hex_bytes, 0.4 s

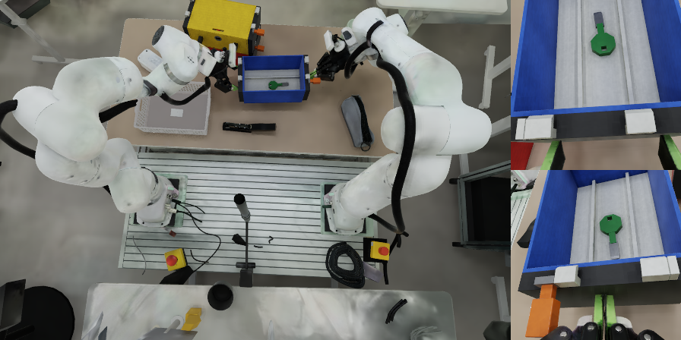R 217 1036 603, -75 64 -16, 0 25 97, 1. L -74 1047 596, 65 76 0, 2 -1 -100, 82. Camera 1164, 0 98 22, 100 0 0

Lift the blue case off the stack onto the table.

6848528D98247CE7FCFF4706830955804806800000
